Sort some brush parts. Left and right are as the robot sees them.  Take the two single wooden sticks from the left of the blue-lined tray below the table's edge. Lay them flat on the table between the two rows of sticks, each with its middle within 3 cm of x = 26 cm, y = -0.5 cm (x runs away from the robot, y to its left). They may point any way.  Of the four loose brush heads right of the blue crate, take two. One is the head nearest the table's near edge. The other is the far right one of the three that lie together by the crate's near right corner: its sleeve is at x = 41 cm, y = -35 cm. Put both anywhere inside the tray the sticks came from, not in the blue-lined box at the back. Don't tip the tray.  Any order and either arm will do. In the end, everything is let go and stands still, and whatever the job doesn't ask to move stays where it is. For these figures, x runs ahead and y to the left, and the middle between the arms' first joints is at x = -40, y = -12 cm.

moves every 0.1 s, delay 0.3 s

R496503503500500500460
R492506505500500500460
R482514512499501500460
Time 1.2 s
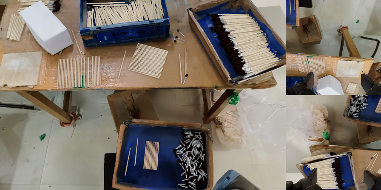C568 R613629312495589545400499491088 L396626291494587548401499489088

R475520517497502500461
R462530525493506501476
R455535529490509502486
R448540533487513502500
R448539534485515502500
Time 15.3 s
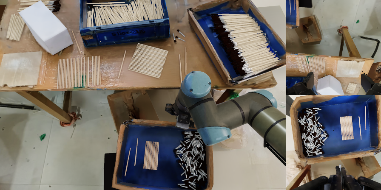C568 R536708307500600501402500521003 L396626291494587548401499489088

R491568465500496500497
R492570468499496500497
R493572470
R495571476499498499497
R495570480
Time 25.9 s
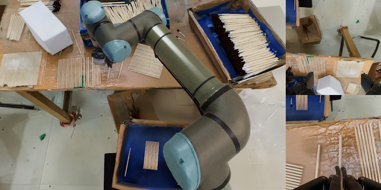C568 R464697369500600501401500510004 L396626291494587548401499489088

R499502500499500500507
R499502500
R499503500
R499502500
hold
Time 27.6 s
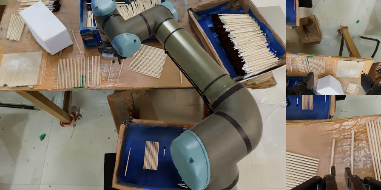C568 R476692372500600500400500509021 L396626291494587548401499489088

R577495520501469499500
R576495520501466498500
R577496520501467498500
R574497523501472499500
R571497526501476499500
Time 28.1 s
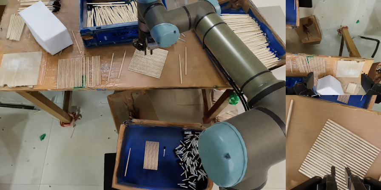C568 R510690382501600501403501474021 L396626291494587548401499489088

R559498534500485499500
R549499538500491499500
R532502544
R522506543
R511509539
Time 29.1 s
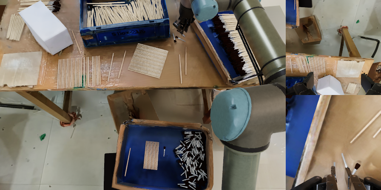C568 R548692412502600502421503438021 L396626291494587548401499489088

R501504500
R501502500
hold
hold
hold
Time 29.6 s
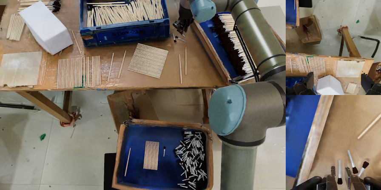C568 R549697415502600502421503438021 L396626291494587548401499489088

R501501498501500499490
R501502497502499498490
R500503496502498497491
R499502497502498498500
R499504498
R500505499
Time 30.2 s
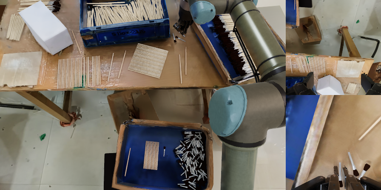C568 R549698414504600503422505438011 L396626291494587548401499489088

R500504500
R500504500
R500503500
R500502500
R500502499
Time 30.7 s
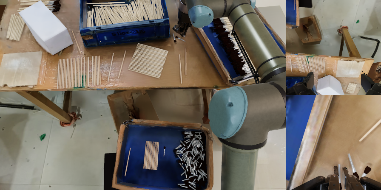C568 R549700414505600505423507437011 L396626291494587548401499489088

hold
hold
hold
hold
R500500500
R500499500
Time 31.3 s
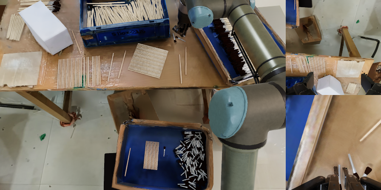C568 R549701414505600505423507437011 L396626291494587548401499489088

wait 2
R500499500500500500489
R499499500500500500489
R499500500500500500490
hold
R500495500
R500490500
R500484500
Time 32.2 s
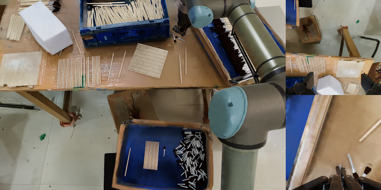C568 R549700414505600505423507437003 L396626291494587548401499489088

R500480500
R500482500
R500486500
R500492500
R500494500
R500497500
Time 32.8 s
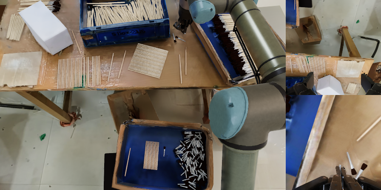C568 R549695414505600504423507437003 L396626291494587548401499489088

R500497500
R500498500
hold
hold
hold
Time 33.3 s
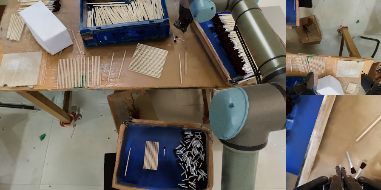C568 R549693414505600505423507437003 L396626291494587548401499489088

R499496495
R499493490
R496489474
R494488462
R490487442
R489489432
R487494423
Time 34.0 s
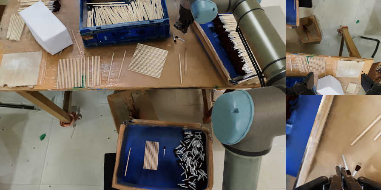C568 R548690408505600505422507437003 L396626291494587548401499489088

R488497423
R487500421
R488500421500502500497
R487501421500505500497
R488501422500507500497
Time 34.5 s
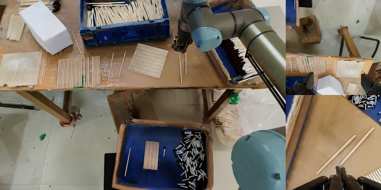C568 R544686376505600505422507437003 L396626291494587548401499489088

R487504422500509501497
R487506422499511501497
R487516423499514502497
R488523425499515502497
R489536429500516502497
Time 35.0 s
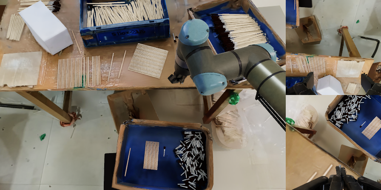C568 R539687340505600504417507445003 L396626291494587548401499489088

R489542433499516502497
R490553440499516502497
R491557444499516502497
R492561448499515502497
R492562448499514502497
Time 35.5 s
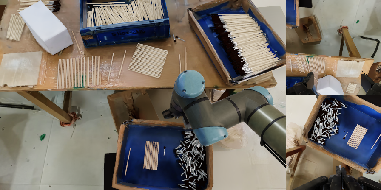C568 R534700308503600502406503467003 L396626291494587548401499489088

R492564449499512501497
R492564449499511501497
R493566452499508501497
R494568455499506501497
R495571462
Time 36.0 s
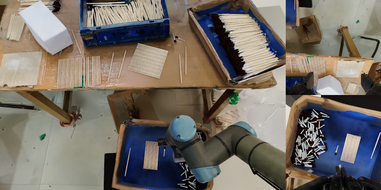C568 R530730282500600501400500490003 L396626291494587548401499489088

R496571468
R498568477
R499565482
R500558489
R500553493
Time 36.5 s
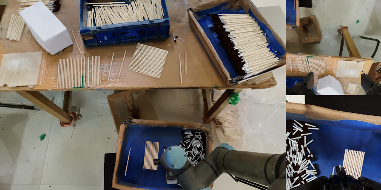C568 R527761266499600501400499495003 L396626291494587548401499489088

R500544497
R501539498
R501530498
R501526498
R500517498
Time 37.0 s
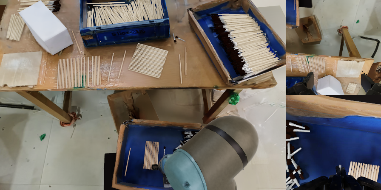C568 R527782264499600501400499495003 L396626291494587548401499489088

R500512499
R501505499500500500514
R501503499500500500509
R501502498500500500509
R501502498
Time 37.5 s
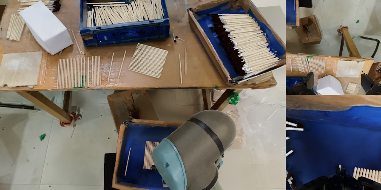C568 R527791264499600501400499495003 L396626291494587548401499489088

R501501498
R501501498
R501501499
hold
hold
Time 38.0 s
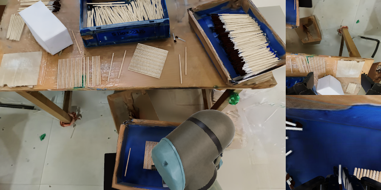C568 R527791264499600501400499495012 L396626291494587548401499489088

hold
R499495500
R498489500
R483482504
R469480507
R448484512501505506500
R438490513501510511500
R435496514501514515500
R438498513501514515500
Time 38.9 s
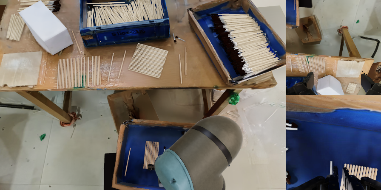C568 R518785265498600501400498497012 L396626291494587548401499489088

R447501511501511512500
R451502509500507508500
R460503508500503503500
R464504507
R474507505
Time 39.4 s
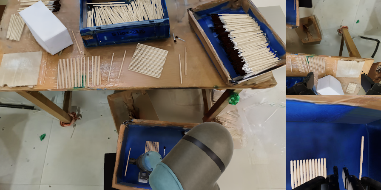C568 R493784270479598504403479514012 L396626291494587548401499489088

R480509504
R490509502
R495507501
R499504500
hold
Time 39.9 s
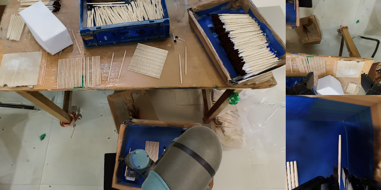C568 R480787272478597504404478516012 L396626291494587548401499489088

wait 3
R500502500
R500503499
R500504499
R499504499
R500504500
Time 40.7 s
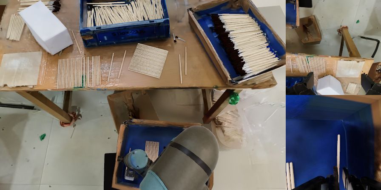C568 R480789272478597504404478516012 L396626291494587548401499489088

R500504500
R500503501
R500502501
R500501501
R500501500
